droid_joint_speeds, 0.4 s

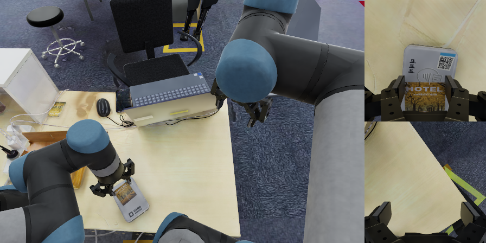R joints -204 -116 115 -89 -90 17, 336 -253 314, 1 0 -100, -65 -76 0, 85. L joints -241 -111 148 -126 -92 -103, 233 87 82, -4 0 -100, 67 -75 -3, 47. Camera 2 -115 742, 59 0 -81, -1 -100 -1

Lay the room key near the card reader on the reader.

[0.00, 0.00, 0.00, 0.00, 0.00, 0.00, 0.00, -0.06, 0.22, 0.13, -0.37, 0.05, 0.04, 0.57]
